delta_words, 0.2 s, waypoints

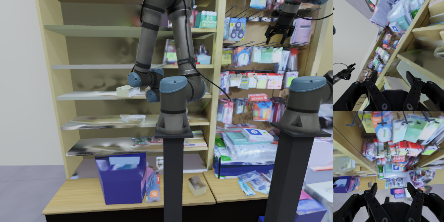R 663 -138 1100, -2 88 48, 100 0 2, 88. L 166 166 1114, 83 4 55, -49 51 71, 87. Camera 887, 0 25 97, 100 0 0

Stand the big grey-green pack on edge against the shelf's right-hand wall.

L right 6 down 1 away 13 tipnear 4 ccw 9 tipright 4
